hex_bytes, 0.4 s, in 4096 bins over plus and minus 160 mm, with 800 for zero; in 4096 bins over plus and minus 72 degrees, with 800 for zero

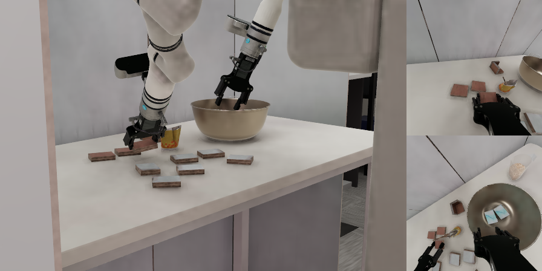R 67 218 1456, -38 92 11, 87 32 38, 52. L -141 282 1278, -23 66 71, 90 -13 41, 56. Camera 326, 0 21 98, 100 0 0

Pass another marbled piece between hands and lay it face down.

8939379D36B98906232FA77C7568D684079F894347
